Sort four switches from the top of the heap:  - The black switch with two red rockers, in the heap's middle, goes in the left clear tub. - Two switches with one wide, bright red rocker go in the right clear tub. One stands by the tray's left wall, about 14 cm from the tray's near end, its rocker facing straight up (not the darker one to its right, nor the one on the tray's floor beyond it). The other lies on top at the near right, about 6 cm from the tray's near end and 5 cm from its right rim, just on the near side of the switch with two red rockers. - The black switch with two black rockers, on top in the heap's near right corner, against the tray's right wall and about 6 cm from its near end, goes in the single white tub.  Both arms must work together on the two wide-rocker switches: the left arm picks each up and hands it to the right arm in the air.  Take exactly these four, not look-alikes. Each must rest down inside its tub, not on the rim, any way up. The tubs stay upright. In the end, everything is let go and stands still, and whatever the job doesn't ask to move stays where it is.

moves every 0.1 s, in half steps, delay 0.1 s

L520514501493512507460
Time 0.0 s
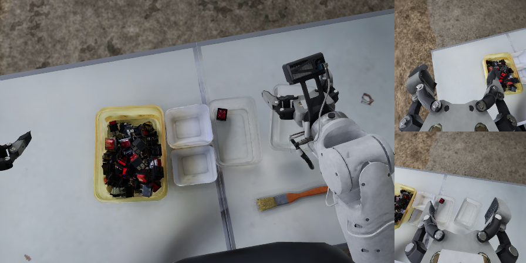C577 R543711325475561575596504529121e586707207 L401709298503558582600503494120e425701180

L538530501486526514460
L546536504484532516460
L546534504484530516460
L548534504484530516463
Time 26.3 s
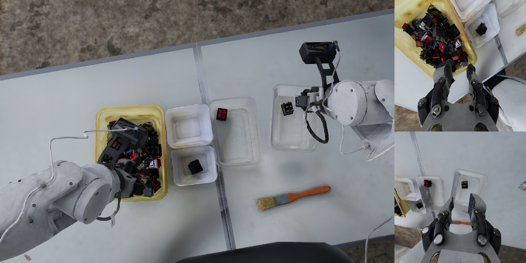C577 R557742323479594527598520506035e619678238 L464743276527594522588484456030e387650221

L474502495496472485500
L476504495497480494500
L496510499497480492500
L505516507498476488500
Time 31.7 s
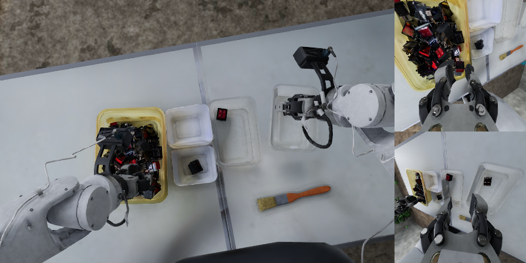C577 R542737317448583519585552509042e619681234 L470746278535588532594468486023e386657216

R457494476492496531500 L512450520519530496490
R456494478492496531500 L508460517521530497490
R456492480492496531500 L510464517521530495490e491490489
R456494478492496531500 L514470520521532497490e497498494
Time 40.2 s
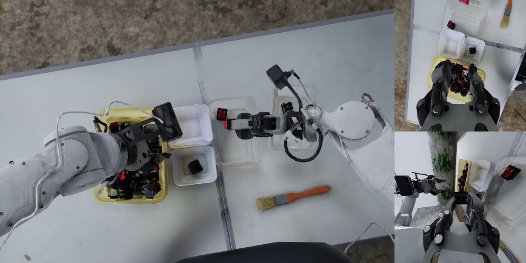C577 R516733306407536503536593508027e610691232 L480732291548584528540507409037e391652228

R560518506507504465490 L479522471497484526500e506512503
R560518506507506465490 L479522471495484526500e509514505
R560516508507506465490 L482522469495482524500
R560518506507506465490 L481522471497484526500
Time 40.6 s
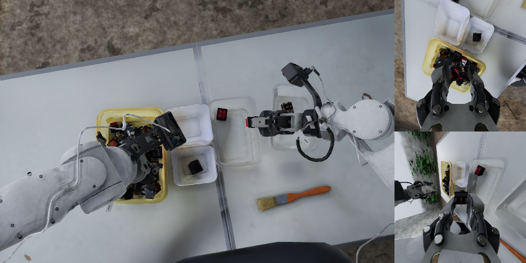C577 R531738308422561510562578510027e619683231 L473736286523592531552515416037e393653230

R560518508509506465490e521478491 L478526469494484528500
R558518505507504465490e517482492 L479524471495484526500
R556516505506506467490 L479524473495484526500
R552520507506506467490 L480526479494482528500
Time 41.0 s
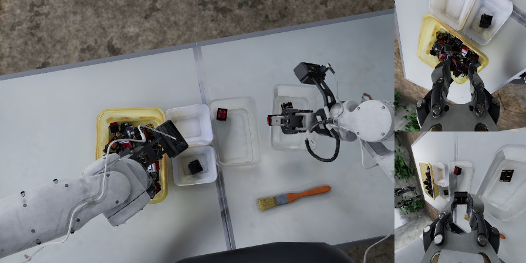C577 R544743311441579518580559510027e623678230 L468742280501596529559523423037e398655234

R544528502506506467490 L481526490496482528500
R522516499503502480490 L490516497498490516500
R512518500502502482490 L492516499496492514500
R516528502505504476490 L488518502498488518500e540486537
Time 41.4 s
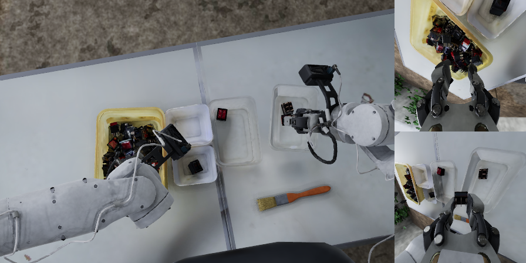C577 R550747312456587521590544508027e624676230 L465745279486595526562529428037e404657240

R506528499505502480490 L492520503498490518500e543480542
R500514498501500490490 L491510505498496512500
R500510498501502492490 L492508503499494510500
R504514501502502488490 L492510501499492510500
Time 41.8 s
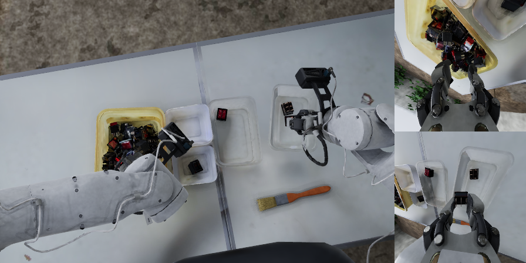C577 R554752313468591525595531507027e623678232 L464748280474594523564535432037e411654246

R500516498501500490490 L494510501499494508500e527476524
R500514498501500490490 L494510501499496508500e529470526
R504514499501502490490 L489504509501498510500
R502514498501502492490 L492508503499496510500
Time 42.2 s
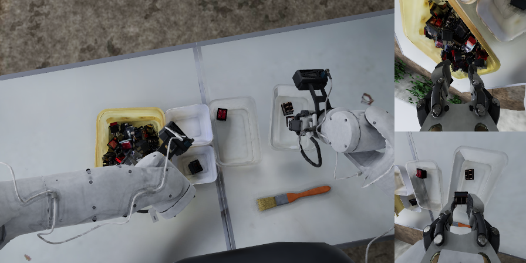C577 R555755313475593526597524506027e622679233 L463750280469592522564538433037e416652249

R502512498501502492490 L492508499499494508500
R500508498 L496506499e517486512
R498504498 L496504498e511486509
L496498503
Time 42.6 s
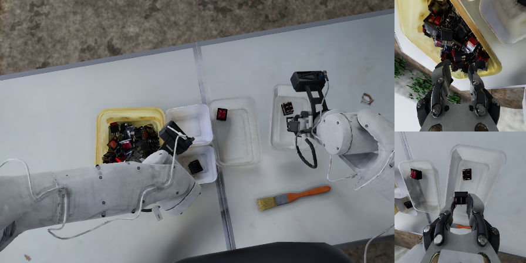C577 R555756313479594527598521506027e621679233 L463751280466592520565539435037e419651251

L496500499
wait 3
R500518498 L494514503506500497500
R500534498 L489528507511500491500
R499528496 L488526496505500495500
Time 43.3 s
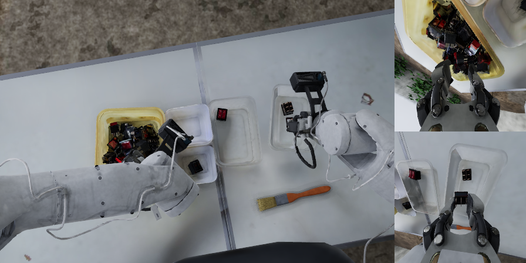C577 R555758313479594527598520505027e620680233 L462752282467591524566541436037e418651251

R501524496 L493520495507500495500
R500524500 L498516504511500493500
R501526496 L492518497507500495500
R498520498 L496514498
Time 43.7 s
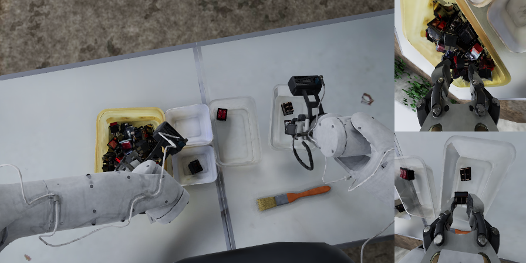C577 R555764313479594527598520505027e619682233 L461757283472591531567542439037e415653248

R498518498 L497510496
R500516498 L498508498
R500512498 L498508500
R500512500 L498508500
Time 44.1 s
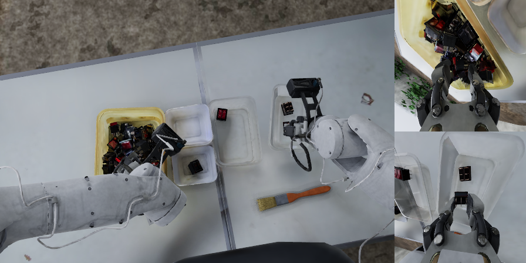C577 R555767313479594527598520505027e618683233 L460758283472591531568542439037e414654248

R498512500 L498510500
R498510500 L500508498
R498506500 L500506498
R500504500502498500516 L500504498500500500479
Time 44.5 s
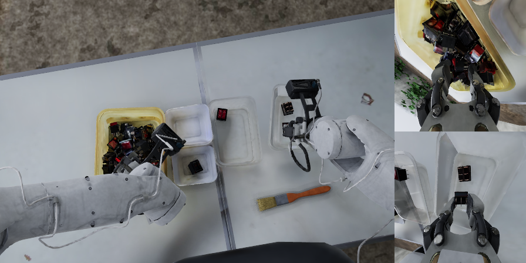C577 R555769313479594527598520505027e617684233 L460759283472591531568542439037e415655247

R500502500502498500516 L498504498500500500479e495510493
R500502498500500500512 L498504498500500500487
L501502496498500500488
L501502496498500500488
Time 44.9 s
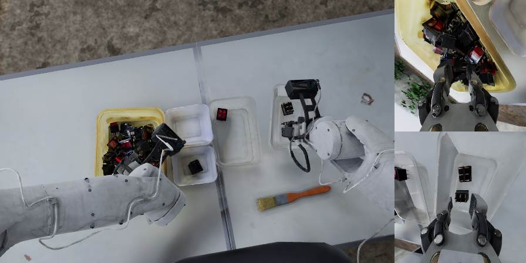C577 R555769313479594527598520506041e617684232 L460759283472591531567542439029e414656247

hold
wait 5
R505482495 L498492498
R507462489 L499482496
R505444493 L502464498
